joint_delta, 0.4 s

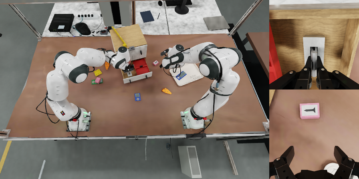R joints 31 13 -6 -139 19 167 -29, 505 -299 75, 21 15 -97, 60 -80 0, 88. L joints -50 28 3 -114 -3 147 120, 443 68 69, 6 -7 -100, -27 96 -8, 11. Camera -274 -8 1192, 41 1 -91, -1 -100 -2

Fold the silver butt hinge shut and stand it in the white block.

R500500500500500500500501 L500535497552497436497489
